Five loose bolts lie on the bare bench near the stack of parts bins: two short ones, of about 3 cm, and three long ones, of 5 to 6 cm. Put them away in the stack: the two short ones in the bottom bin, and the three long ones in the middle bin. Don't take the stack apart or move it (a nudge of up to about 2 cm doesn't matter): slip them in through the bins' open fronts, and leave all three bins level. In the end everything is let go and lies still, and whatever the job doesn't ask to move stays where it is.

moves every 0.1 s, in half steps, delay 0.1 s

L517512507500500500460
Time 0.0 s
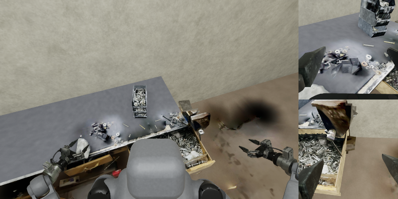C552 R645733349457557571586501551089e627705222 L395735351539525588592496460088e417739216

L532522512500500500460
L564544526496498501460
L585560536493498505469
L608566541491498504481
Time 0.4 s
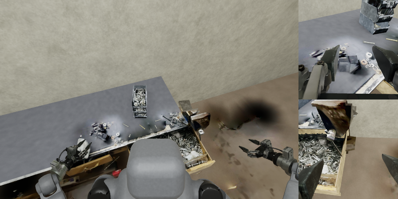C552 R645733349457557571586501551089e627705222 L402743355536528589593497463045e421740215

L610568543489496504490e522500490
L616568542487496504500e508496491
L617572538485496505500
L621566539485496505500
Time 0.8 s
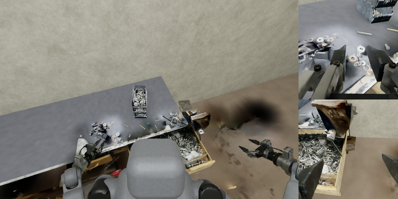C552 R645733349457557571586501551089e627705222 L418756363530537588595498468031e426741213

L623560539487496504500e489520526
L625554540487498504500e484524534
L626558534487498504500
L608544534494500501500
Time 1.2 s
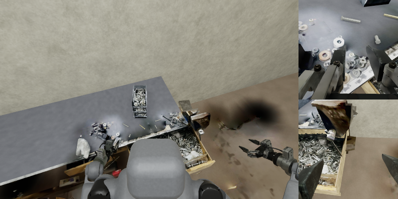C552 R645733349457557571586501551089e627705222 L442773372522550584597501474030e426746219

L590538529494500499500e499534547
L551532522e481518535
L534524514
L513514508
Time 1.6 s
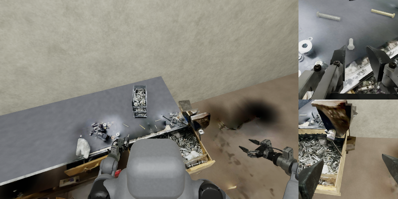C552 R645733349457557571586501551089e627705222 L457780377521552583597500475030e426752227

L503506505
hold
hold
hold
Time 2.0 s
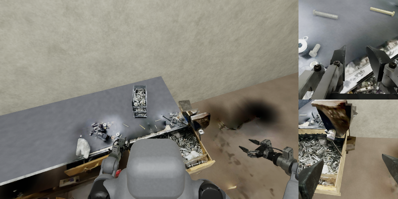C552 R645733349457557571586501551089e627705222 L458781378521553582597500475030e426753228

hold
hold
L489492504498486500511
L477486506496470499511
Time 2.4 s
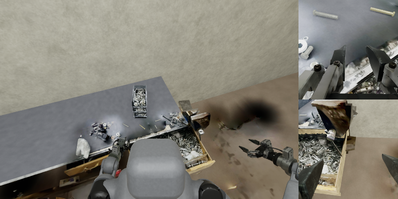C552 R645733349457557571586501551089e627705222 L457782378519553583597500477032e425753229

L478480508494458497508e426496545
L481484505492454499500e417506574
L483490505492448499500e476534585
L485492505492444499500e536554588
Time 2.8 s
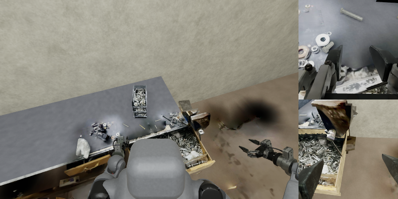C552 R645733349457557571586501551089e627705222 L450779379494556582600499508040e421755237

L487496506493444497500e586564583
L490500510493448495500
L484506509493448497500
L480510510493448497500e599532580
